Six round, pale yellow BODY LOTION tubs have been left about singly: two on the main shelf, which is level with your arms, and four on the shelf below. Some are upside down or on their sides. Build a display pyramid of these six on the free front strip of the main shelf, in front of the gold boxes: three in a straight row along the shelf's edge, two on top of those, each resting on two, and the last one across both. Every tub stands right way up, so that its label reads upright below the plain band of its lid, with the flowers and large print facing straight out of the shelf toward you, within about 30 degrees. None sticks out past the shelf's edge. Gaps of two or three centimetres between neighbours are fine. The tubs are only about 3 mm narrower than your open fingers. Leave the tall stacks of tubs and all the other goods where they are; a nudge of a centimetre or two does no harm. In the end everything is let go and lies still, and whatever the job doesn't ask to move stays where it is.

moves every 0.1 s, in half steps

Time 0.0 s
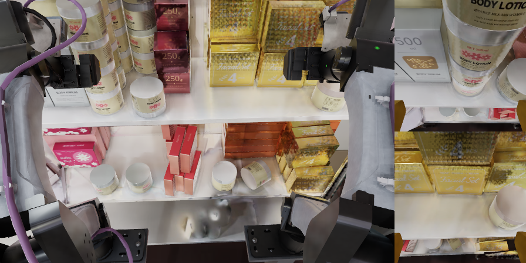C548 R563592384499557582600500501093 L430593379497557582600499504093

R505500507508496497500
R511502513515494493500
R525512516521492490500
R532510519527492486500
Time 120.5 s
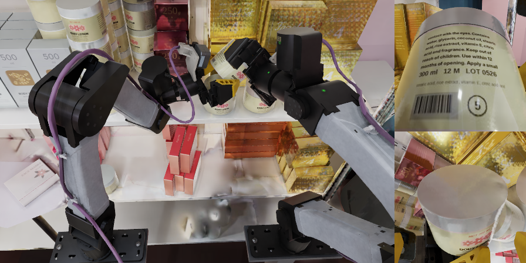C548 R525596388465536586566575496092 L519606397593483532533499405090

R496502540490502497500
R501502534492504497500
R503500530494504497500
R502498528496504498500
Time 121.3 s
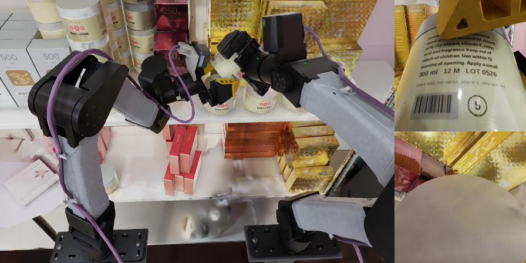C548 R523600397467545583568572488092 L519606397593483533533499406090

R506502519496504498500
R507498515
R507500513
R507502513498504498500
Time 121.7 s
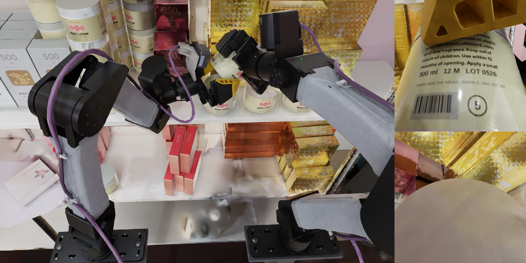C548 R523600399467547582569571487092 L519606397593484533533499406090

R507504517
R509502515498504498500
R509498511
R509492507
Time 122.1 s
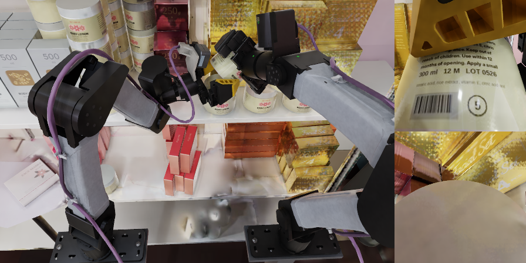C548 R522602401468548581569571485092 L519606397593484533533499406090

R510492505
R512494505
R512496505
R510496503
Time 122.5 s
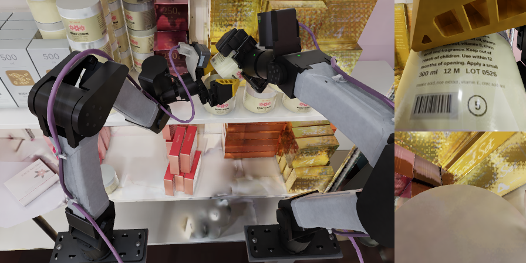C548 R523601401469548582569571485092 L519606397593484533533499406090

R506498503
hold
hold
hold
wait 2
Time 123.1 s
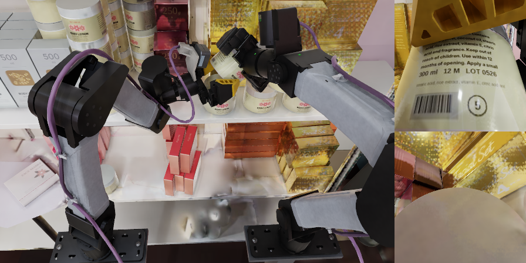C548 R523601402469548582569571485092 L519606397593484533533499406090

R500502498498500500481
R500502498498500500481
R500502498498500500484
R500502498498500500484
R500502498498500500484
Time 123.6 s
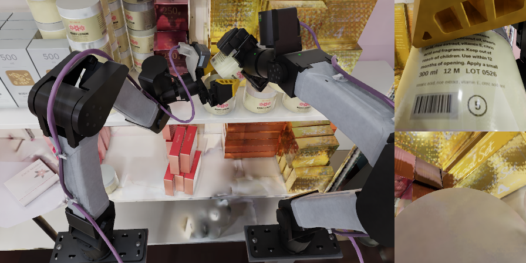C548 R523601402469548582569571485090 L519606397593484533533499406090

L500500500500498500514
hold
hold
R500490502 L500512504
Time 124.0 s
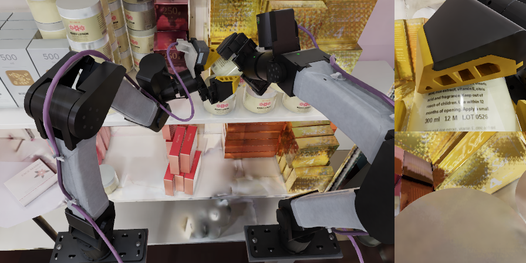C548 R524604400470553579570569481090 L519602396593480531533503406092

R497476506510500503490 L501530508490498505500
R497470508514500503490 L501538508487498507500
R497470508514500503490 L501538508487498507500
R497472508514500503490 L503536508487498507500
R497472508514500503490 L503536508487498507500
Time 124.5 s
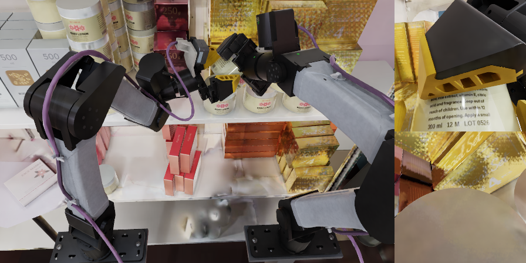C548 R524604401470552580570569481090 L519601396592479532533503406092

R497474506512500503490 L501534506489500507500
R498482502508500503490 L501530506492500505500
R500490500 L502524502496502504500
R500496498 L502514498
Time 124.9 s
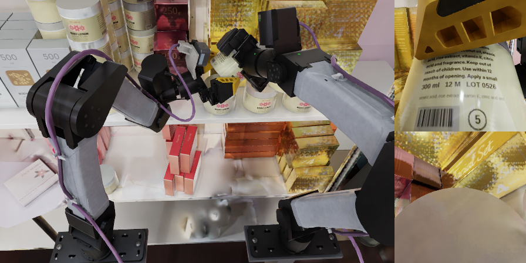C548 R523601402469548582569571485090 L519605397593483533534499406092

L500504496
R500502496 L501500494
R500502496 L501500494
L501500494
L498500496
R500504498 L500498496
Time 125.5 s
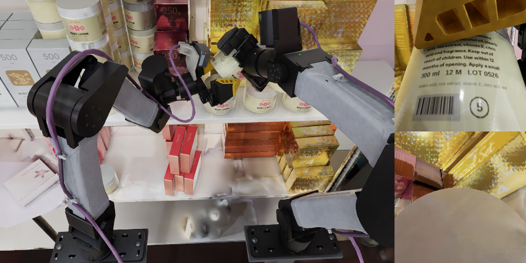C548 R523600402469547582569571485090 L519606397593484533534499406092

R500506498 L500498496
R500506500 L500498496
R500506500 L500496496
R500506500 L500494498
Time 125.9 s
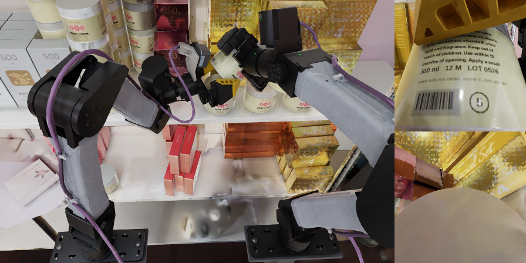C548 R523600402469547582569571485090 L519606397593484533534499406092

R500506500 L500494498
R500506500 L500494498
R500506500 L500496500
R502506500
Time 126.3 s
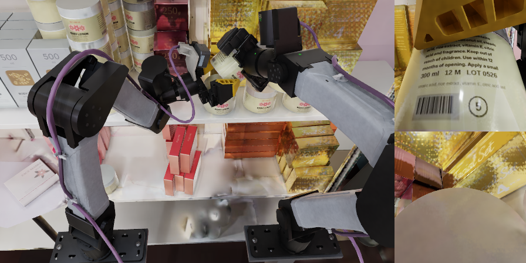C548 R524601401469548582569571485090 L519606397593483533534499406092

R502506500
R500504500
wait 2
L483488492502496498500
L465476485504492498500
R502502502 L444470475504490498500
L431454466508488497500
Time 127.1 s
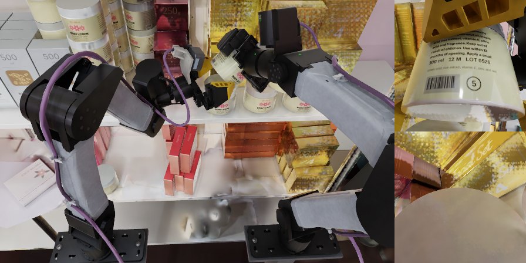C548 R524601401469548582569571484090 L514606395592484536536499407092

R506502503501504494490 L432472452506492505500
R508502505499504490490 L437502444499498512500
R508502505499506490490 L460516456495502512500
R507498507501506486490 L470536455488510517500
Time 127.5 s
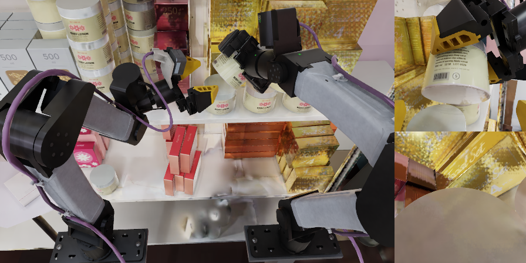C548 R525602401473550582570569481090 L505604388591485538539502408092

R505494508501506484490 L474552450484514521500
R503488508504506482490 L473558441482516522500
R503488508504506482490 L472558435482518521500
R505488508506506480490 L470562433482520521500
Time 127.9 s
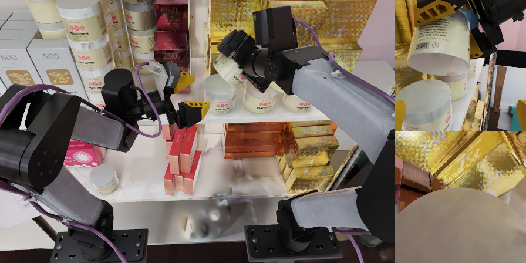C548 R526602402478552583574564479090 L500611381594496533533499406092

R507490509504506478490 L466570429480522520500
R507492509504508478490 L466574429478522518500
R507490509504508478490 L466576427478522516500
R507490507504508478490 L466576425479520514500
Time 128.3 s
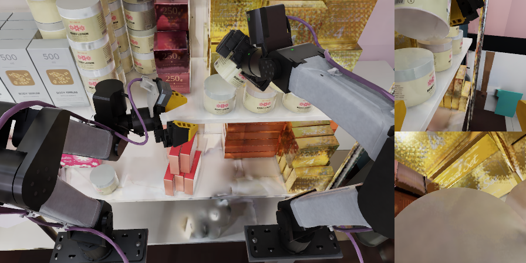C548 R526602402485552584578558478090 L495621373596507526526494404092

R509490507504510476490 L466578427479518512500
R509490507504510476490 L466578431477516508500
R511490507504510476490 L468578435477514506500
R514490505502512474490 L465580443478510502500
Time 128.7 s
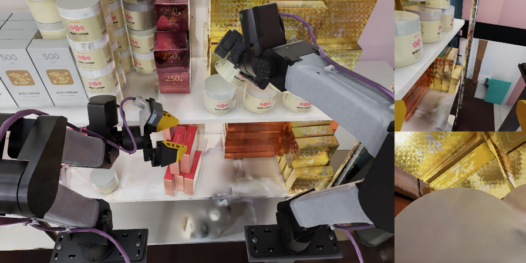C548 R527602403492552585582552476090 L489631366597514522524488404092

R516490505502512472490 L460582448480506500500
R512490505502512474490 L466572455480504498500
R514492503502512472490 L462564471486498499500
R516494501502512472490 L459558486492494497500
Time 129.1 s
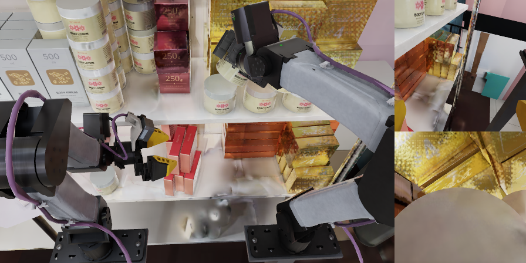C548 R528601403501552586586544472090 L481644363595518525528482406092

R516494501502512474490 L458552494494492495500
R516492501502512474490 L457548504500488498500
R514492501502512476490 L454540516506486499500
R514492501502512476490 L450538526508484501500
